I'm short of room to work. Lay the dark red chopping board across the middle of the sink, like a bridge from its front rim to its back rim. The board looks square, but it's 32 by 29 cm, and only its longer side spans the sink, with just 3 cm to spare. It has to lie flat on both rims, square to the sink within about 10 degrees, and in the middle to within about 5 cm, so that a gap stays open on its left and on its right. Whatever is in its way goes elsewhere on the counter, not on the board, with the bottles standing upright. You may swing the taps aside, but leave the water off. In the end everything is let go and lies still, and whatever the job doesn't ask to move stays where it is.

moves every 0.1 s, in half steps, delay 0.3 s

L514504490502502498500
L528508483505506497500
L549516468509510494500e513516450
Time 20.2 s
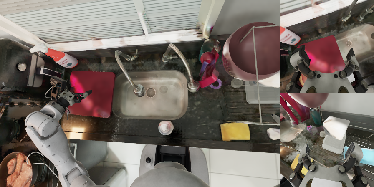C575 R609677263465527590593504536121e583697157 L386669294531557576593500463121e381674179

L563518457514514492500e522522435
L571528446512516492500
L575528445512516490500
L580526444514516488500
L580526444514516488500
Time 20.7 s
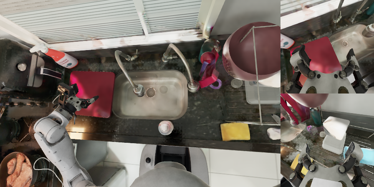C575 R609677263465527590593504536121e583697157 L397671287540549577589499455121e385678170

L577526445514518490500
L577524445512518490500
L581522446510520490500
L582522444510524490500e528494448
L582522444508528491500e511484453
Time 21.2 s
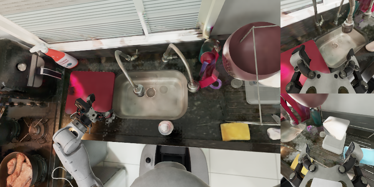C575 R609677263465527590593504536121e583697157 L418677273556535575580499441121e400687156

L582526442503530493500
L581520446503530493500
L581518446503532494500
L580522442500538498500e403422488
L578522443500538498500e410432512
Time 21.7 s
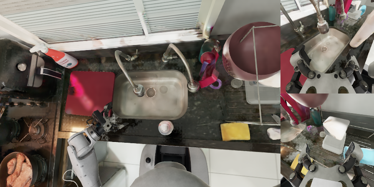C575 R609677263465527590593504536121e583697157 L441682258577522561562499422121e403683145

L575522445498538498500
L575520447498538498500
L566514453500534498500e448470549
L559512458500530498500e456474551
L544510470500524500500
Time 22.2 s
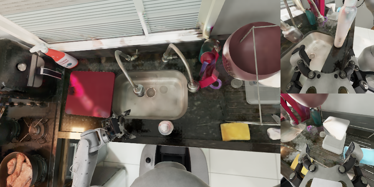C575 R609677263465527590593504536121e583697157 L459685246592519535536499407121e387671146

L533506478500518500500
L516502491500508498500
L504500499e488488512
L500500500e486486508
L500504498
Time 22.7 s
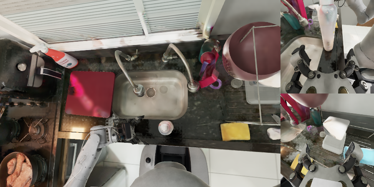C575 R609677263465527590593504536121e583697157 L471687237597517515516499401121e379667155

hold
hold
hold
L528504505
L555506510
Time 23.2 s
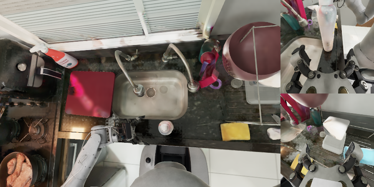C575 R609677263465527590593504536121e583697157 L472687237597517515515499401121e378666157

L568502507e495510550
L570500507e494508554
L560502503502504502500
L552498504
L530494504
L524496502e498500522
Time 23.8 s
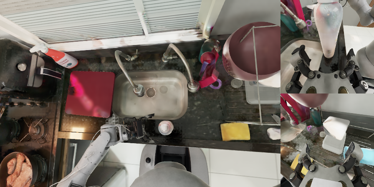C575 R609677263465527590593504536121e583697157 L486690240597518515516499401121e378670166

L526498505e497500526
L518498499
L506498499500500500460
L502498500500500500460
L500498500500500498460
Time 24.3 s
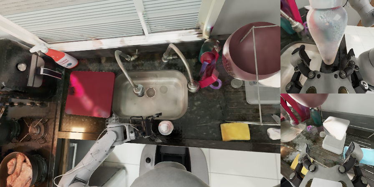C575 R609677263465527590593504536121e583697157 L493689241597518515515499401121e380673171

L500498500500500498461
L500500500500500500473
L500502500500500500487
L500502500500500500488
L500500500500500500488
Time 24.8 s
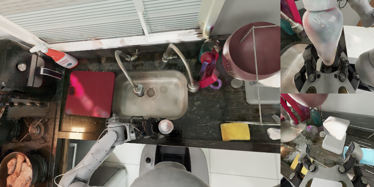C575 R609677263465527590593504536121e583697157 L493689241597517515515500401063e380673171

hold
L500478500
L500452500
L502458500e483480513
L502478500e490488510
L500492498
L502492498
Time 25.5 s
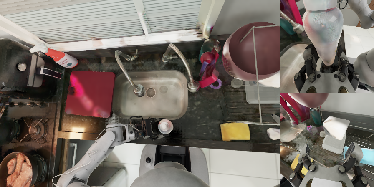C575 R609677263465527590593504536121e583697157 L493685241597518515516498401062e379671172

L502490498
L502490498
L502494498
hold
hold
hold
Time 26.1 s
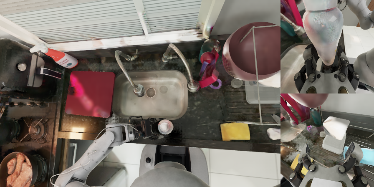C575 R609677263465527590593504536121e583697157 L493684241597518515515499401062e378670173

L514498501
L526498503
L545498500500498500490
L557500500500496500490
L574496497500496498490
L584496499
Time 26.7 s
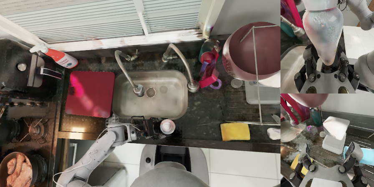C575 R609677263465527590593504536121e583697157 L497684242597518516516499401062e380673175

L586494498500498498490
L585498502500496498490
L574502497
L562508497498498498490
L535520500
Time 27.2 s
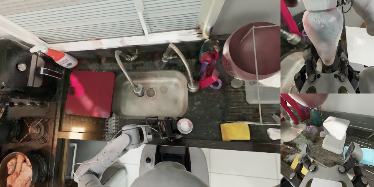C575 R609677263465527590593504536121e583697157 L516683243596518520521500402062e393685180

L515528497
L504528499
L503524496
L503512496498500502540
L503506496498500502540
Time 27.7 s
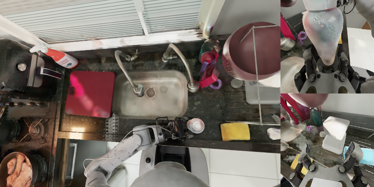C575 R609677263465527590593504536121e583697157 L526687243596517522522500403062e402691182

L501504496500500500540
L500508498500500502520
L500510498498502502508
L501508496
L500506500
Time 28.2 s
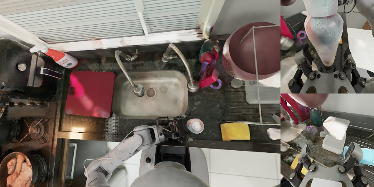C575 R609677263465527590593504536121e583697157 L526688243596516522522500403107e403691181

hold
hold
hold
hold
hold
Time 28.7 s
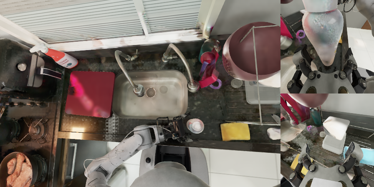C575 R609677263465527590593504536121e583697157 L526689242596517521522499402112e402691181

hold
L482498497
L464496495
L434496492
L415494488
L400496492499496504500
L393498494499494504500
L389500504499490506500
